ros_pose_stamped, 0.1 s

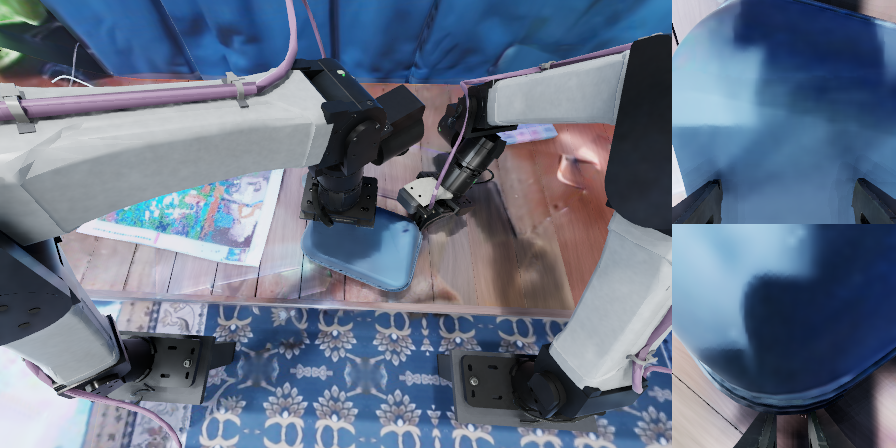R 270 -167 15, -46 38 -80, 80 57 -19, 14. L 240 -8 99, 1 1 -100, -9 -100 -1, 57. Camera 59 -21 529, 36 4 -93, 5 -100 -2
right_pose: {position: {x: 0.2700, y: -0.1668, z: 0.0154}, orientation: {x: -0.461, y: -0.830, z: -0.059, w: 0.308}}
right_gripper: {position: 0.0135}
left_pose: {position: {x: 0.2399, y: -0.0078, z: 0.0988}, orientation: {x: -0.999, y: 0.047, z: -0.004, w: 0.004}}
left_gripper: {position: 0.0573}

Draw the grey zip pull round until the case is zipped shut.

right_pose: {position: {x: 0.2772, y: -0.1649, z: 0.0156}, orientation: {x: -0.479, y: -0.820, z: -0.116, w: 0.291}}
right_gripper: {position: 0.0129}
left_pose: {position: {x: 0.2390, y: -0.0088, z: 0.0859}, orientation: {x: -0.999, y: 0.040, z: 0.007, w: 0.009}}
left_gripper: {position: 0.0575}
